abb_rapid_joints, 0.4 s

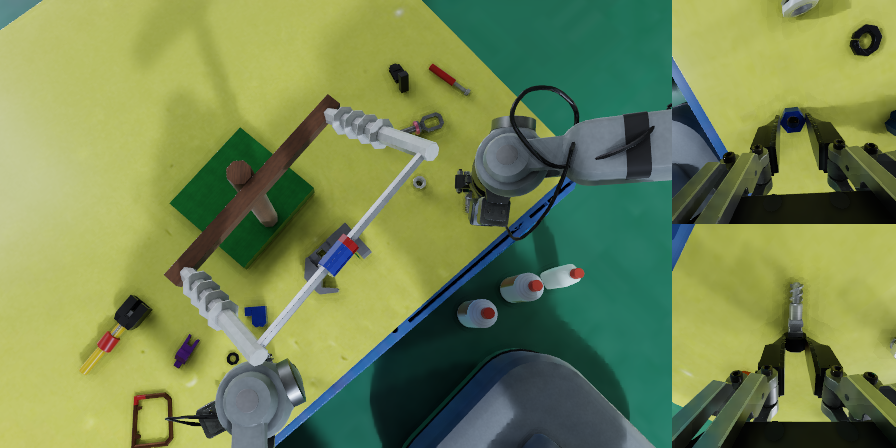R joints 17 43 -77 89 -16 -6 -69, 480 -272 15, 10 -16 -98, 72 69 -4, 20. L joints 10 -45 38 -90 -154 -23 -83, 463 237 15, 0 0 -100, 96 -29 0, 23. Camera 463 91 957, 14 -13 -98, -67 -74 0
T_ROB_R: MoveAbsJ [17.0,42.8,-76.8,89.3,-16.0,-5.7,-68.7], vmax, fine, tool0;
T_ROB_R: g_MoveTo 19.6;
T_ROB_L: MoveAbsJ [10.4,-45.0,37.5,-89.9,-154.0,-23.4,-82.6], vmax, fine, tool0;
T_ROB_L: g_MoveTo 23.1;

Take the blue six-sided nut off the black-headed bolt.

T_ROB_R: MoveAbsJ [17.0,43.2,-77.0,88.8,-15.9,-5.6,-69.1], vmax, fine, tool0;
T_ROB_R: g_MoveTo 32.0;
T_ROB_L: MoveAbsJ [10.6,-44.9,37.8,-90.1,-153.8,-23.7,-82.1], vmax, fine, tool0;
T_ROB_L: g_MoveTo 36.6;
